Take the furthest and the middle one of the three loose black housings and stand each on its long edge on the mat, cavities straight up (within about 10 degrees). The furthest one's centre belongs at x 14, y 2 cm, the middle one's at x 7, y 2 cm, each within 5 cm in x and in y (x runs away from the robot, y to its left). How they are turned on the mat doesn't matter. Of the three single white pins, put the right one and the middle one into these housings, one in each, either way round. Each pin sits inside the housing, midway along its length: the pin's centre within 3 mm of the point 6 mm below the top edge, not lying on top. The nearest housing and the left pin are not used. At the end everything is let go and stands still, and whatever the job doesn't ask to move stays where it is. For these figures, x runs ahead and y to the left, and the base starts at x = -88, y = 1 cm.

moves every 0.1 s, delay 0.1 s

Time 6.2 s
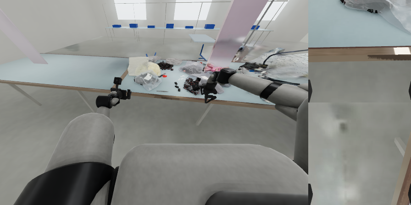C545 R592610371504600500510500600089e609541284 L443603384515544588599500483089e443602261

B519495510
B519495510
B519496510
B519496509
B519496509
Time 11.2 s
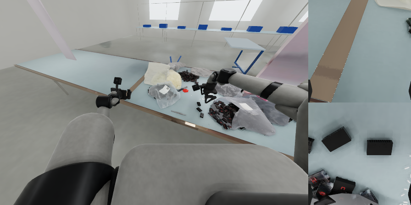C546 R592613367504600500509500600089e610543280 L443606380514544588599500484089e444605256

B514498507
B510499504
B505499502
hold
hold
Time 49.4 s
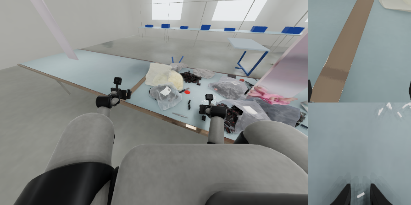C546 R589633360509570571599500487018e556613252 L440606380515544588599500483089e440605257

R500504499
R500503499
R501502499
R501502499
R501502499
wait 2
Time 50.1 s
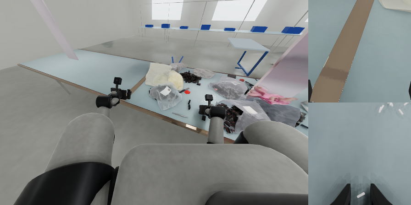C546 R589635360509570570599500487018e555613252 L440606380515544588599500483089e440605257

R500502500
R500503500
R500502499
R500502499
R500502499
R500502499
R500502499
R500502499
R500502499
R500502499
R500502499500500500482
R500502499500500500482
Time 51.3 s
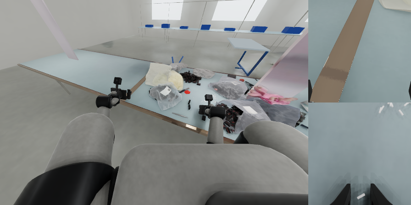C546 R589635360510570571599500487012e555613251 L440606380515544588599500483089e440605257

R500502499499500500495
R500502499499500500495
R500501499500500500495
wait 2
R500493499499496501495
R499484499499491501495
R498478500500488500495
R499474503502488499495
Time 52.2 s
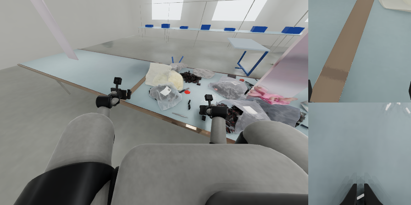C546 R588634359504572569600501494006e560613250 L440606380515544588599500483089e440605257

R493477506502484500495
R490482506502482500495
R488487506501481499495
R486489507502481499495
R485490508502481499495
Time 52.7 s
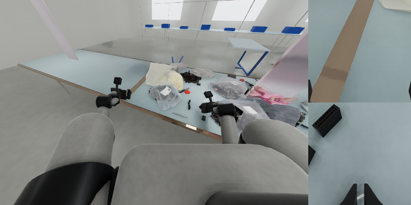C546 R584628360484571568597501523006e575609249 L440606380515544588599500483089e440605257

R485493507501481500495
R485492507501480500495
R485490507501480500495
R484491506500481500495
R483491507501481500495
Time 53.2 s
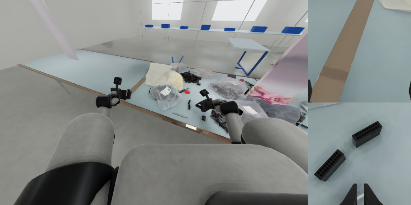C546 R577626363462571559585501553006e586603250 L440606380515544588599500483089e440605257

R484492506501480500495
R486493505501481500495e521482511
R492493504501489500495e515486508
R494494503501494499495
R491496502501494500495
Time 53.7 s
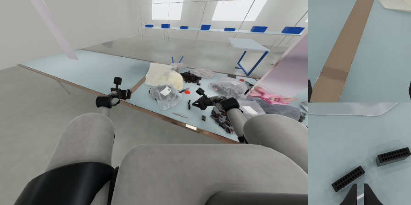C546 R571625364448571548568500573006e593597253 L440606380515544588599500483089e440605257

R492496502501495501495
R495496501
R494497501
R494497501
R494498501
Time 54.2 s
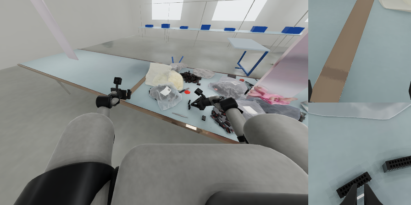C546 R568627364446571545565501576006e594597254 L440606380515544588599500483089e440605257

R494499500
R495498500
R497497501
R497495502
R497494502
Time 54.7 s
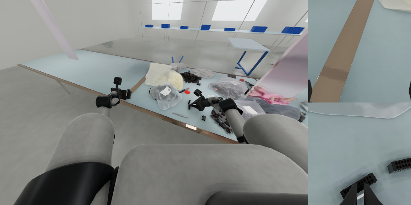C546 R567628364446571545564501576006e593597253 L440606380515544588599500483089e440605257

R498494502
R498494502
R498495502
R499496501
R499497501
R499498501
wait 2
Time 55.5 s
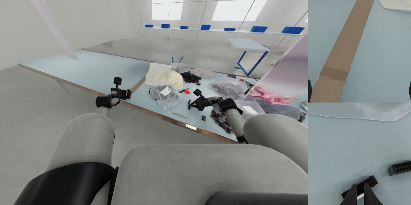C546 R567627364446571545564500577006e593597254 L440606380515544588599500483089e440605257

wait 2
R499501501
R498503501
R498504501
R498505501
R499506502
R499506502
R501504501
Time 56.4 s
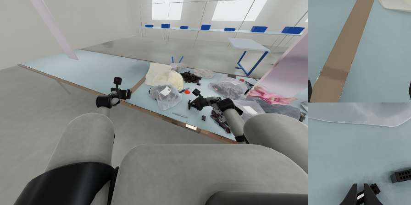C546 R565628365445570545564500577006e593597254 L440606380515544588599500483089e440605257

R502503500
R502503500
R502503500
R503503500
R501502500
hold
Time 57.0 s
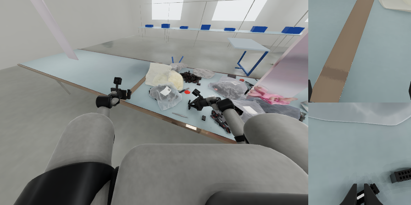C546 R565628365445570545564500577006e593597254 L440606380515544588599500483089e440605257

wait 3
R500500500499500499520
R500500500499500500520
R501499499500500500515
hold
hold
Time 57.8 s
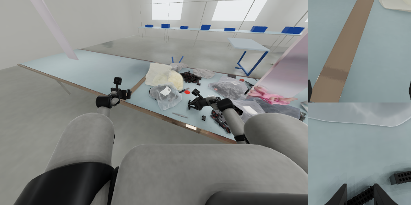C546 R565628366445571545564500577024e593597255 L440606380515544588599500483089e440605257

hold
hold
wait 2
R500494500
R499489500
R499481502497500497500
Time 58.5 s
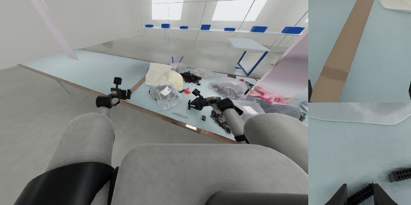C546 R565628365446571546564500577024e593596256 L440606380515544588599500483089e440605257

R500478502494499494500
R500470505494498490500
R503470506494499488500
R502480505497499493500
R502490504
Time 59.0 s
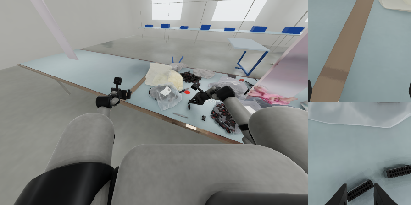C546 R565618366455581537564501577024e599588263 L440606380515544588599500483089e440605257

hold
R500501499
R500501498
R501501499
R500501499
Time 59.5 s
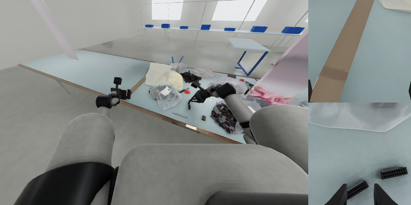C546 R566616367455581537564500577024e600586265 L440606380515544588599500483089e440605257

hold
hold
hold
hold
hold
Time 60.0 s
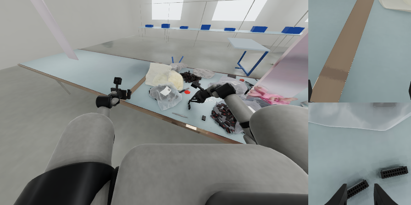C546 R566616367456582537564500577024e600586265 L440606380515544588599500483089e440605257

hold
hold
hold
hold
hold
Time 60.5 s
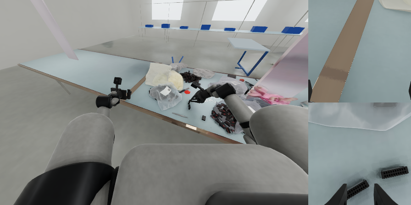C546 R566616367456582537564500577024e600586265 L440606380515544588599500483089e440605257

hold
hold
hold
hold
hold
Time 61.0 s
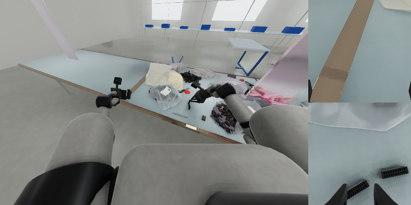C546 R566616367456582537564500577024e600586265 L440606380515544588599500483089e440605257

done
